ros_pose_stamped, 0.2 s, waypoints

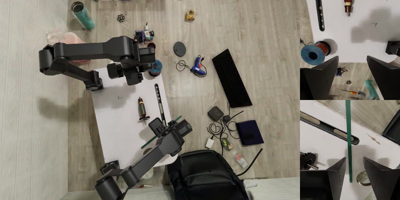R 295 -122 62, -4 -1 -100, 40 -92 0, 34. L 215 209 160, -3 0 -100, -100 -1 3, 56. Camera 253 -23 872, 3 12 -99, 97 -23 0
right_pose: {position: {x: 0.2953, y: -0.1224, z: 0.0623}, orientation: {x: 0.978, y: 0.206, z: -0.022, w: 0.003}}
right_gripper: {position: 0.0339}
left_pose: {position: {x: 0.2151, y: 0.2094, z: 0.1603}, orientation: {x: 0.710, y: -0.704, z: -0.012, w: 0.010}}
left_gripper: {position: 0.0563}

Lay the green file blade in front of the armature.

right_pose: {position: {x: 0.2879, y: -0.1160, z: 0.0380}, orientation: {x: 0.976, y: 0.219, z: -0.022, w: 0.003}}
right_gripper: {position: 0.0348}
left_pose: {position: {x: 0.2151, y: 0.2094, z: 0.1601}, orientation: {x: 0.710, y: -0.704, z: -0.012, w: 0.010}}
left_gripper: {position: 0.0568}
